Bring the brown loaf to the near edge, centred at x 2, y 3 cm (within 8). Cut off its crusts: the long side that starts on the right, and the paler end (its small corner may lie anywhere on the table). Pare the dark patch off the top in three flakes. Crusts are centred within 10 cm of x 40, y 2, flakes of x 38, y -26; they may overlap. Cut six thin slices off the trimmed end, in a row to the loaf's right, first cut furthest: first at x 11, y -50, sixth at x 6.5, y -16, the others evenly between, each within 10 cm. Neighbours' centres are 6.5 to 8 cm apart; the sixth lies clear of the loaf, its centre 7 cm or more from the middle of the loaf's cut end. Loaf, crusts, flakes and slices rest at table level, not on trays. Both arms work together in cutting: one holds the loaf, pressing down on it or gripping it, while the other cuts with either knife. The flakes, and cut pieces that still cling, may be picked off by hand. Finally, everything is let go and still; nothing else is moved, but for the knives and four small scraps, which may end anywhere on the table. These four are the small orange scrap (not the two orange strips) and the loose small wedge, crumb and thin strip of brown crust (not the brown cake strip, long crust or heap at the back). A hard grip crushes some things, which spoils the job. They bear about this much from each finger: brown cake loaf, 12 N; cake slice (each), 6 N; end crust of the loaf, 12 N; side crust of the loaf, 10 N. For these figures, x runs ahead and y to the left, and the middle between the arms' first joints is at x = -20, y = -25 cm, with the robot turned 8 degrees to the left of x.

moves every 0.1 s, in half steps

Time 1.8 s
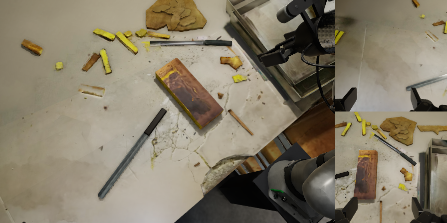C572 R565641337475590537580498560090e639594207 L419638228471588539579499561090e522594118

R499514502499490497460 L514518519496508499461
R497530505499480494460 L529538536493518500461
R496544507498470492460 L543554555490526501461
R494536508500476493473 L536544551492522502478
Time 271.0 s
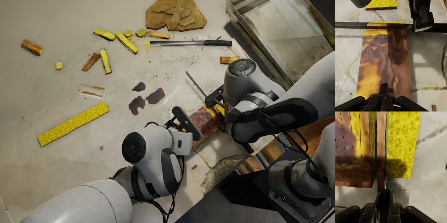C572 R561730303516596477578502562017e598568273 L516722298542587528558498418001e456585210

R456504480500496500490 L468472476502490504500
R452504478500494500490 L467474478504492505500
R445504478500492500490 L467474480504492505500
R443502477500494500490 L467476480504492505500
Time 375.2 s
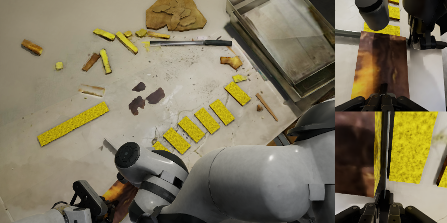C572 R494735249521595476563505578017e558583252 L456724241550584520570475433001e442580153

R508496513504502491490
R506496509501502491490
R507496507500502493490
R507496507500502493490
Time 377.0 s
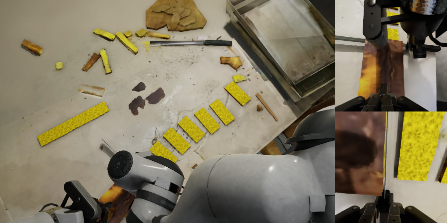C572 R492734247524595481563500577017e557583249 L452712240546586520571477434001e452577142

R466480472500498507490 L442436478497496512500
R462484470498498506490 L430446475497496515500
R460486466 L420452473496496517500
R467490471 L440462482495496511500
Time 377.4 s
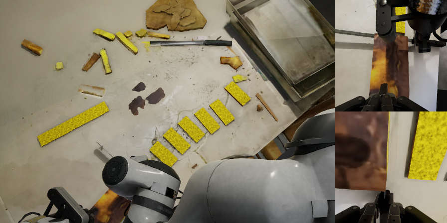C572 R489733244523596481563500578017e557583248 L443706236538590520575483436001e459577135

R465492469 L438464480494496513500
R465494467 L432462479493498514500e520504477
R461494464 L420460473492498516500e522504478
R465494469 L438464480493498510500
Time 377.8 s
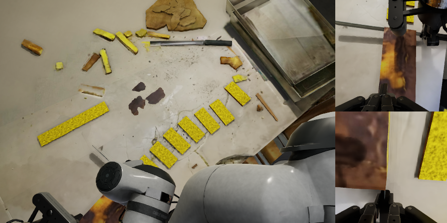C572 R485732241522596481563501578017e556585247 L432702232529594519578489438001e464577131

R474496478 L435462478494498513500
R481496485 L429462476493496514500
R486496488 L424460473492496516500
R488496489 L438464478492498512500
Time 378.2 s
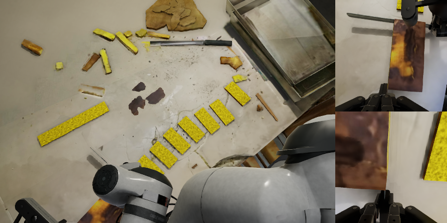C572 R484732239523596481563500578017e555585246 L422698228520596518580494440001e467578129

R488496489 L444468479493498510500
R489496491 L452470482493498510500e504504491
R491496492 L455472484493498510500e499506490
R495498497 L463474487494500506500
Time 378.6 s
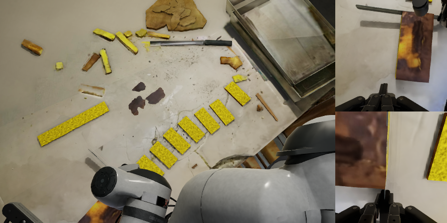C572 R483731238522596481562501578017e555585246 L414695226514598516581499441001e469578128

L468476490495500504500
L472478491
L473482489496500502500
L476482489495500504500
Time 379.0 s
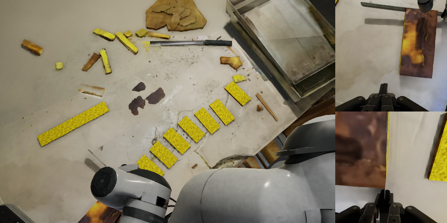C572 R483731238522596481562501578017e555585246 L411694225511598516581500442001e469578127

L476484489
L478482490496498502500e492508490
L483484493e491508489
L489484498
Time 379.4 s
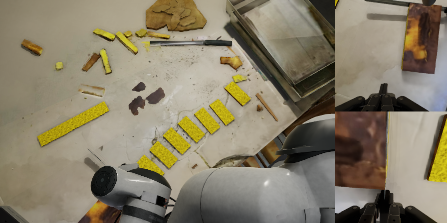C572 R482731238521596481563502578017e555585247 L408693223508598515582502442001e470578126

L494488498
L496490499
L496492499
L496492499
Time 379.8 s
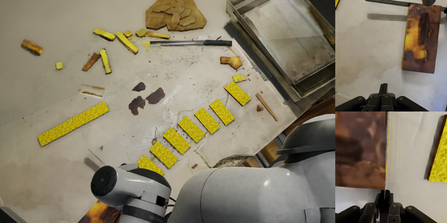C572 R482731238521596481563502578017e555585247 L408692223508598515582502443001e469579125

L496492502
L497494505
L501496506
L502500504
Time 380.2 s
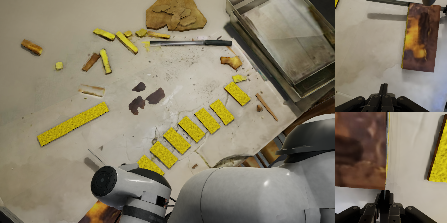C572 R482731238521596481563502578017e555585247 L407691223509599514582501442001e468579125

hold
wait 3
R511488509
R518474519
R528432533
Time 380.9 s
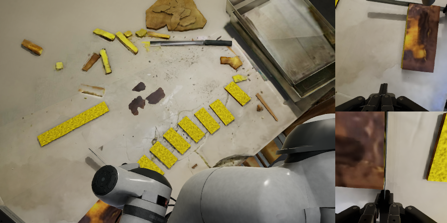C572 R483731239521596480563502577017e556584247 L407691223509599514582501442001e468579125

R539392546
R553370572500494500490
R565364594501490498490
R567398605501486498490
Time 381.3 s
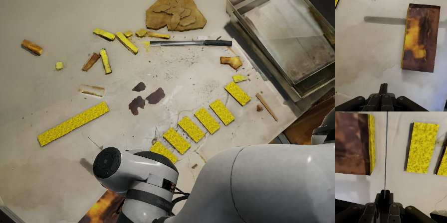C572 R487717248520596480562503578017e565578252 L407691223509599514582501442001e468579125

R563436610502484497490
R557468608502484497490
R545486581505486496490
R540492577506486494490
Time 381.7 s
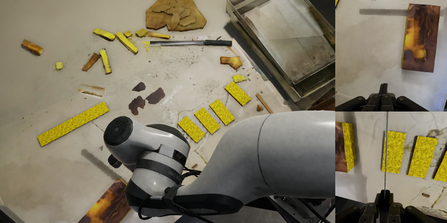C572 R493712262521596480558505581017e572574257 L407691223509599514582501442001e468579125

R537490581506484494490
R539488593505482496490
R533486580505486496490
R537486585503486495490
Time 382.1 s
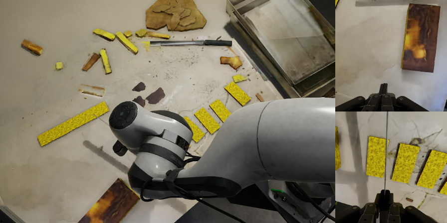C572 R496713272522596481553504584017e572574259 L407691223509599514582501442001e468579125

R540486587503486495490
R541486597503484495490
R536486579503488495490
R536486582503486495490
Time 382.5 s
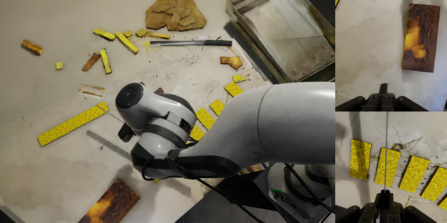C572 R499712283523596482550505587017e572574262 L408691223509599514582501442001e468579125

R537488585506484494490
R539488596506484494490
R533488580504486493490
R534490586504486493490
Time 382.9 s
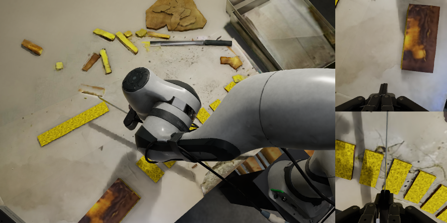C572 R503712294523596483544505590017e573574264 L408691223510599514582500442001e468579125

R535490591504486493490
R535492603504484493490
R529492587506486492490
R528494591506486492490
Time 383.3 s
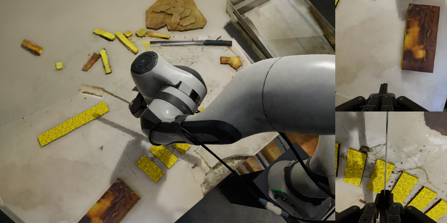C572 R507712305523596484540506592017e573574267 L408692223510599514582500442001e468579125

R526494597507484490490
R527496610507484490490
R523496595507486490490
R525496599507486490490
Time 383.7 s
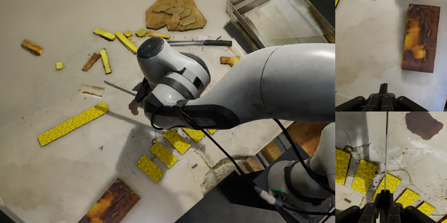C572 R511712316523596485535506594017e572575269 L408692223509598515582501442001e468579125

R526496602506484487490
R529496611506484487490
R523494595506486487490
R525496599505486489490
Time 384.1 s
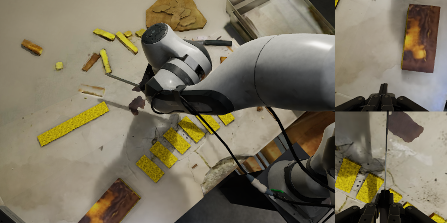C572 R514713327524596487530506595017e570576272 L408692223509598515582501442001e468579125

R527494603505484489490
R532494613506484487490
R527494595506486487490
R528494598506486487490
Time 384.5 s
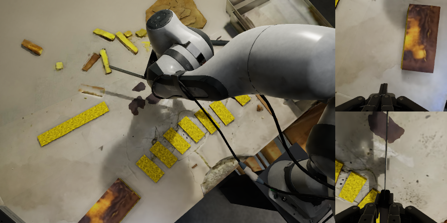C572 R517713338524596488524506597017e567578275 L408691223509598515582501442001e468579125

R529494601506484487490
R534494612506484487490
R530494595506486487490
R531506598504486486490
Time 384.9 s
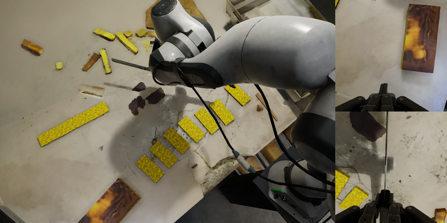C572 R520713349525596490519505598017e565581278 L408691223509598515582501442001e468579125

R531516598504484486490
R530522599504484486490
R522544585505488489490
R515560568505492489490
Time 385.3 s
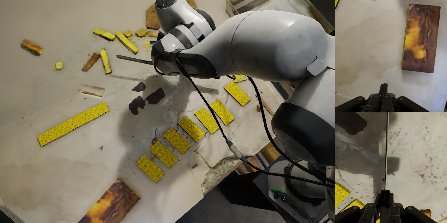C572 R524716358527596492514505599017e561584282 L408691223509598515582501442001e468579125

R505564547504494491490
R498560532503496492490
R492552526503498495490
R492540523
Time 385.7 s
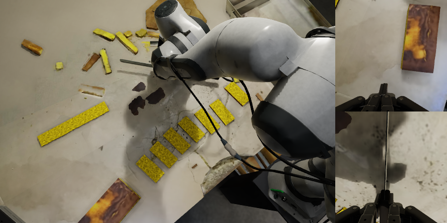C572 R526727362530595493513503599017e556590285 L408691223509598515582501442001e468579125

R493530522
R494522523
R494520523
R494518523
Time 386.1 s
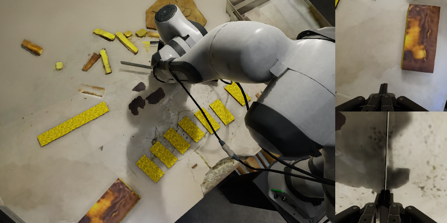C572 R525731362530595494513503599017e554592286 L408691223509598515582501442001e468579125

R495520521
R495520521
R495516521
R494510520
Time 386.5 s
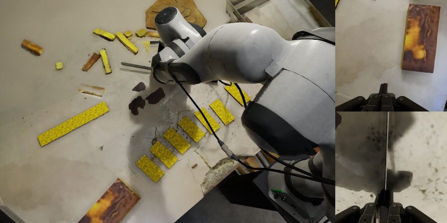C572 R526733362530595494513503599017e553593286 L408691223509598515582501442001e468579125

R494506520
R494502520
R494502520
R494502520
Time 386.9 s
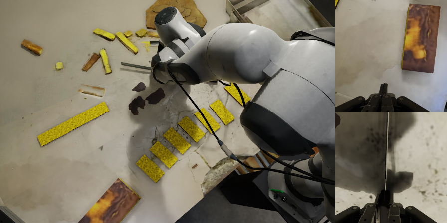C572 R525733362530595494513502599017e552594287 L408691223509598515582501442001e468579125

R495502518
R499502512
R501500506
hold
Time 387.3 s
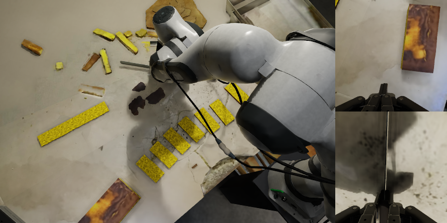C572 R524734365530595495512501599017e551595287 L408691223509598515582501442001e468579125

R504496498
R502494497
R504496498
R504496498
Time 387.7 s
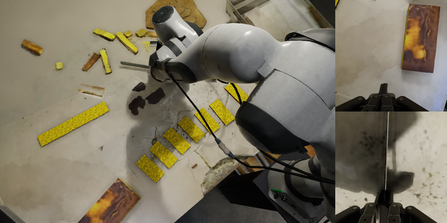C572 R525734365531595494512502599017e551595288 L408691223509598515582501442001e468579125

R503496499
R501496498
R501496498
R499496497
R501498496
R501498496
R501498496
R501498496
R501498496
R501498496500498500527
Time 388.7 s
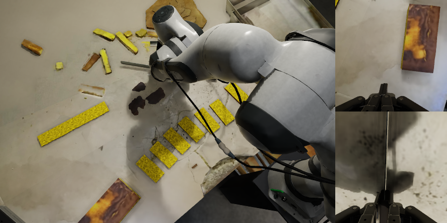C572 R525734365531595494512502599017e551595288 L408691223509598515582501442001e468579125

R501498496500498500527
R501498496500500500527
R501498496500500500517
R502498497
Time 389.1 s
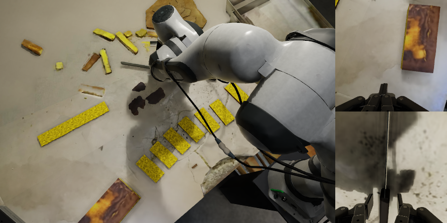C572 R525734365531595494512502599044e551595287 L408691223509598515582501442001e468579125

hold
hold
R504500498
hold
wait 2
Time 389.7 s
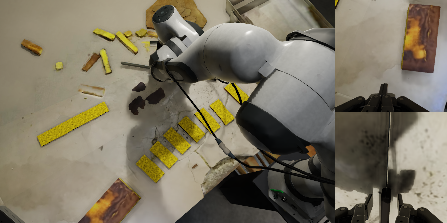C572 R525734364531595494512502599044e551595287 L408691223509598515582501442001e468579125

hold
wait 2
R499474502
R499448502
R520438492502508504516
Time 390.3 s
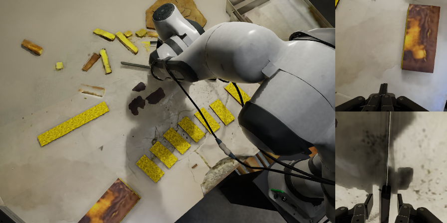C572 R525731364530595494513502599045e553593286 L408691223509598515582501442001e468579125

R538436482504516505516
R566456470506528509515
R584476458508536510500
R566490467509528508500
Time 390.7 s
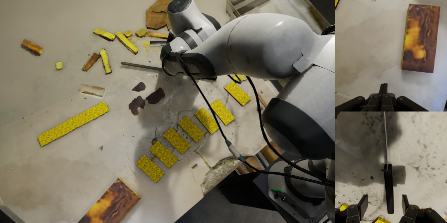C572 R533724361526596492525501597061e560586283 L408691223509598515582501442001e468579125

R565498464509530511500
R564498466511534512500
R546498475511528509500
R552496472511530512500
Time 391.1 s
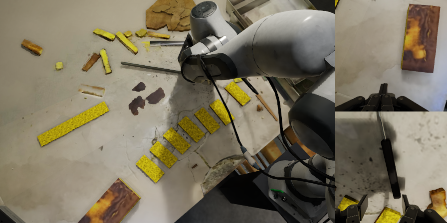C572 R544725356521597492538500592061e568580281 L408691223509598515582501442001e468579125

R556492470512534515500
R541492479511528512500
R548490475510532514500
R554488474512536515500
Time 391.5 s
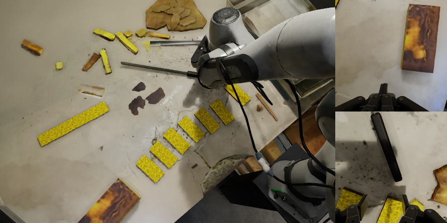C572 R553726351515599493552499586061e576576280 L408691223509598515582501442001e468579125

R541488482511528512500
R544488481511528512500
R540486483511528512500
R539486488511528512500
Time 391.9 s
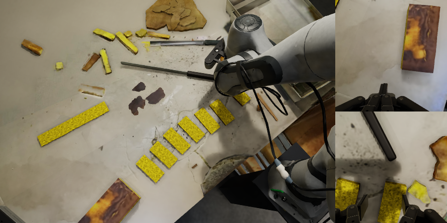C572 R562726347510599494563498577061e584572279 L408691223509598515582501442001e468579125

R525484495509520511500
R518484498509518511500
R512484503509516511500
R513484506511516509500
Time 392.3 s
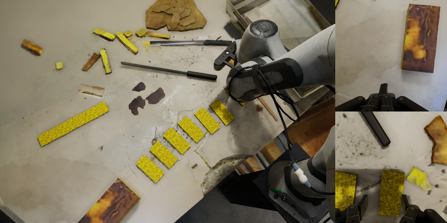C572 R567726343506600495569500572061e592570278 L408691223509598515582501442001e468579125

R513484509509514508500
R511484512509514508500
R510484514509514508500
R510484517510514507500
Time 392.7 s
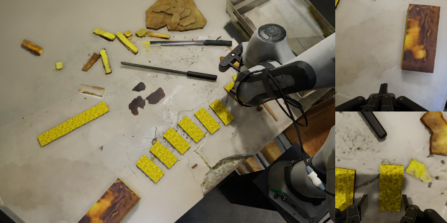C572 R569726341504600496573500568061e596569277 L408691223509598515582501442001e468579125

R512484518508512506500
R508482520507510507500
R505482525507508507500
R500482529508508506500
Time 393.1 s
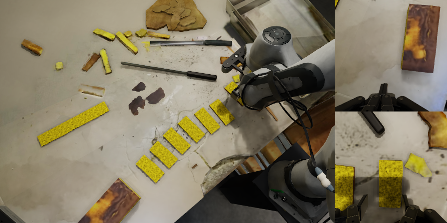C572 R571727340502600496575501566061e599569277 L408691223509598515582501442001e468579125

R499482531507506504500
R499482531508506503500
R499484531508504503500
R499484526505504503500
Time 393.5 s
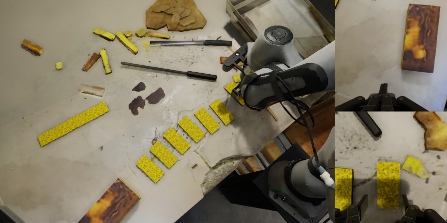C572 R571726341501600498576500565061e600569277 L408692223509599514582501442001e468579125

R498488521
R498492513
R497496508
hold
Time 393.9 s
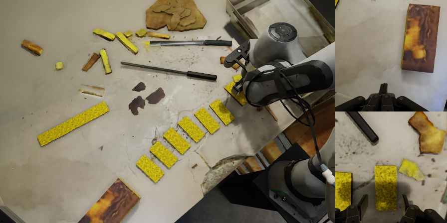C572 R571724344499600500577501564061e602569276 L408692223509599514582501442001e468579125

hold
hold
R504502501
R504502501
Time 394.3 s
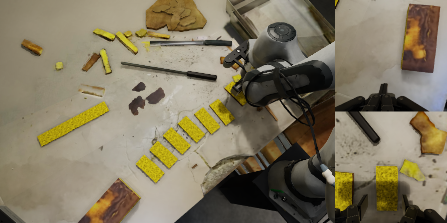C572 R570724343499600500576501564061e602569276 L408692223509599514582501442001e468579125

R504502501
R504504501
R504504501
R503504502
R503504502
R503504502
R503504502
R503504502
R503504502
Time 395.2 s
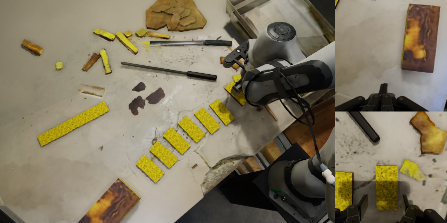C572 R570724343500600499576501564061e602569276 L408692223509599514582501442001e468579125

R503502502
hold
hold
hold
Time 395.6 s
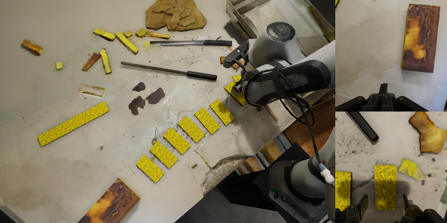C572 R571724343501600499576500564061e601569277 L408692223509599514582501442001e468579125

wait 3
R498518499
R498536499
R497554501
R500566500503498495500
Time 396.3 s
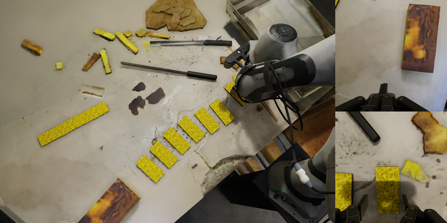C572 R570728343497600498577504564061e595570278 L408692223509599514582501442001e468579125

R505560503504498491500
R510550507504498491500
R511538509503500495500
R507526512
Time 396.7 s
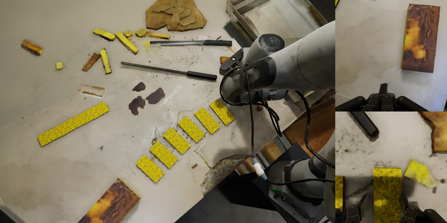C572 R570735342501600499576500565061e581574281 L408692223509599514582501442001e468579125

R505514511
R503506509
R503500507
R501498506
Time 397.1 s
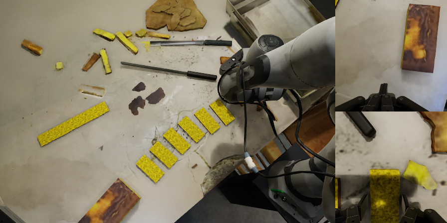C572 R571737343502600499576500565061e579575283 L408692223509599514582501442001e468579125

R499498504503502502481
R499498504503502502481
R501498503502502501482
hold
